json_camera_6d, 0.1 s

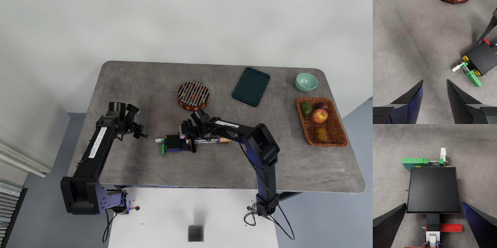R -27 87 1036, -65 43 63, -8 -86 50, 87. L -217 19 940, 25 6 97, 86 46 -25, 32. Camera 979, 2 -49 -87
{"right": {"position": [-0.027, 0.087, 1.036], "rotation": [-0.755, -0.281, -0.593, -0.077, -0.860, 0.505], "gripper": 0.087}, "left": {"position": [-0.217, 0.019, 0.940], "rotation": [0.455, -0.888, -0.065, 0.856, 0.456, -0.245], "gripper": 0.032}}

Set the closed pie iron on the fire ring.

{"right": {"position": [-0.030, 0.089, 1.037], "rotation": [-0.754, -0.282, -0.593, -0.078, -0.858, 0.507], "gripper": 0.047}, "left": {"position": [-0.217, 0.018, 0.940], "rotation": [0.454, -0.889, -0.065, 0.856, 0.455, -0.245], "gripper": 0.033}}
